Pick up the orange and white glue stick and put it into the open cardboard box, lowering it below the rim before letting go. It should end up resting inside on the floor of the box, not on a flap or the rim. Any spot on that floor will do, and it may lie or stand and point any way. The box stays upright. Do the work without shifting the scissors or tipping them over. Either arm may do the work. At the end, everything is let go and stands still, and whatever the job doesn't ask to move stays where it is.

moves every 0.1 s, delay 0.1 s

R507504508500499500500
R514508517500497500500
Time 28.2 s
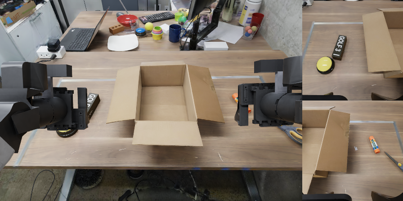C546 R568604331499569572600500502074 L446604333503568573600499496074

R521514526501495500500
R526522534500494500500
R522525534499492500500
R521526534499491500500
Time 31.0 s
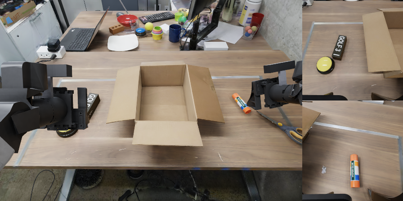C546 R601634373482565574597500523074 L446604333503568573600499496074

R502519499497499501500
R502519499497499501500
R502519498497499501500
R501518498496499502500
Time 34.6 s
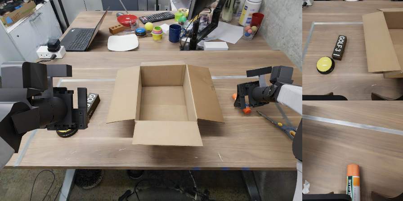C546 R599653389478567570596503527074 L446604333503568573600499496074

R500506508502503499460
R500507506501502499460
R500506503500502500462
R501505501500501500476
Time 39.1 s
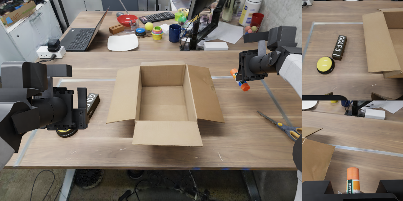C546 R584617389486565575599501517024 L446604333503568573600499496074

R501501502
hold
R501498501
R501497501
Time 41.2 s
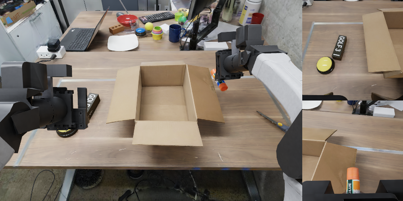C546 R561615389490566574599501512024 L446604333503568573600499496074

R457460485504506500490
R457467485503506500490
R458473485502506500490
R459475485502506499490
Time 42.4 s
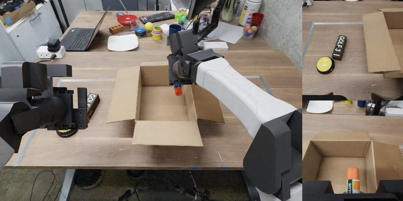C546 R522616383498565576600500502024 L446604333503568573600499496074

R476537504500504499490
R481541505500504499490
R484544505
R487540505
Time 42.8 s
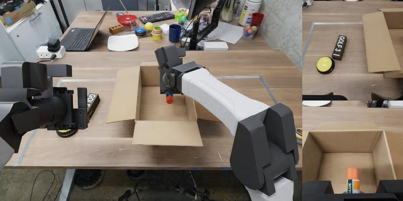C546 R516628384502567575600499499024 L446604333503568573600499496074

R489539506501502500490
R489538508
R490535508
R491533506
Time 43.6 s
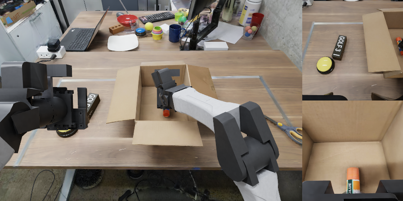C546 R515650386503567574600499497024 L446604333503568573600499496074

R494504499500500500527
R495505498499499499527
R495506497499499499526
R495505497499499499507
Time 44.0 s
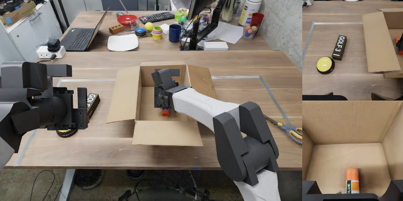C546 R514650387503566575600500496052 L446604333503568573600499496074

R495505497
R496505497
R498503498
hold
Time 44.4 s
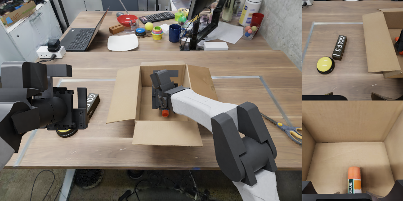C546 R513651386503566575600499497051 L446604333503568573600499496074

R501488499
R501476497
R501454493
R501433488
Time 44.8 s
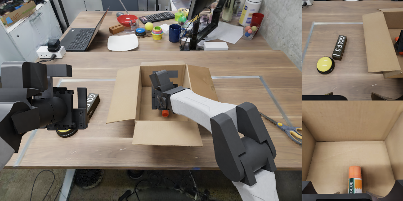C546 R513650386503567574600498497051 L446604333503568573600499496074

R500414481502500500510
R501422482503500501510
R501412478504501502506
R503431483503501502508
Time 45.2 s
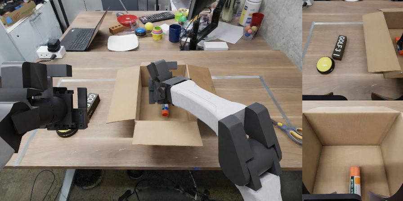C546 R512636383503567575600498498061 L446604333503568573600499496074

R505429476503501501510
R505425467503501500507
R505435470
R504431471506500501500
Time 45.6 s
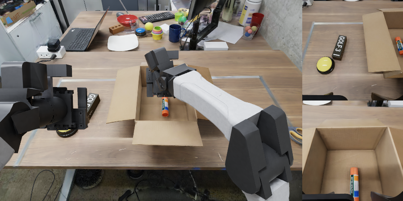C546 R511623378504566575600497498071 L446604333503568573600499496074

R505432471507500502500
R508446475505501501500
R509461480503501501500
R509476484
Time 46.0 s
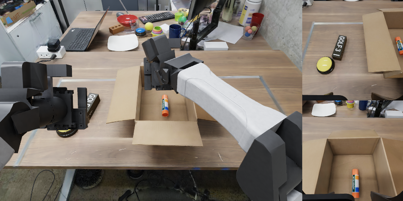C546 R510611375502561579600499498071 L446604333503568573600499496074

R509485487
R509486487
R509486487
R508485489
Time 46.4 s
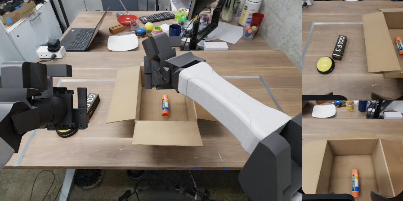C546 R511610373503562579600498498071 L446604333503568573600499496074

R506485492
R503490497
R501498500
R500504501
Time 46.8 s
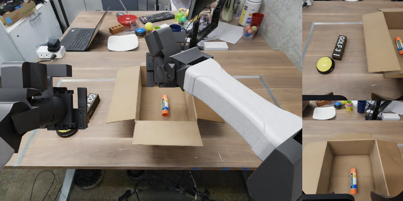C546 R512604371502560580600499497071 L446604333503568573600499496074

R500505501
R499505502
R499505502
R499504502
R499505502
R499504502
R499504501
R499504501
R499504501
R499504501
R499504502
R499504501
R499504501
R499504501
R499503501
R499503501
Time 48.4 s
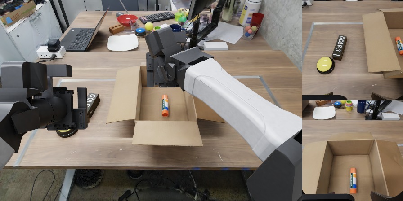C546 R512605371503561579600499497071 L446604333503568573600499496074

R499502501
hold
hold
hold
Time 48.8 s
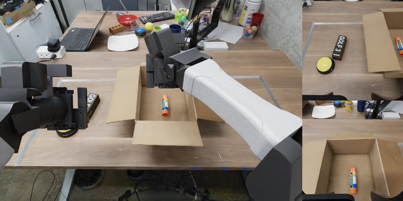C546 R512606371503561579600499497071 L446604333503568573600499496074

hold
hold
hold
hold
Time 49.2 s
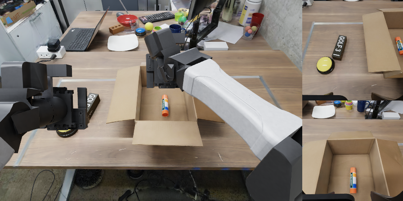C546 R512606371503561579600499497071 L446604333503568573600499496074

done
